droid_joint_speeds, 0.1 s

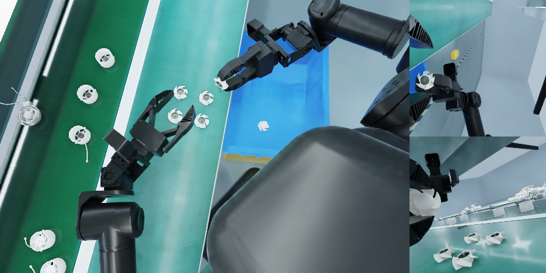R joints 1 -60 15 -82 -133 74 22, 329 -218 118, 27 96 -6, -31 3 -95, 36. L joints -10 32 -35 -116 32 14 -40, 350 -89 178, 12 -99 -2, -99 -12 10, 62. Camera 159 31 766, 15 -16 -98, -72 -70 0

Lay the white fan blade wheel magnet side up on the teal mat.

[-0.39, 0.40, 0.34, 0.06, -0.50, 0.00, -0.13, 0.73, 0.44, -0.36, 0.30, 0.11, 0.13, -0.31, -0.04, 0.34]
